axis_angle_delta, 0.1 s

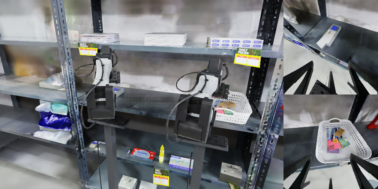R 204 -250 163, 86 -7 -51, -8 -100 0, 96. L 130 302 176, 66 37 -65, 48 -88 0, 86. Camera -729 -228 473, 88 33 -35, 36 -93 1

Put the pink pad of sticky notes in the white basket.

right position: -1.1 0.6 1.6; rotation: 0.78 -0.57 0.26 3.2; gripper: 9.7
left position: 0.0 0.0 0.0; gripper: 8.7
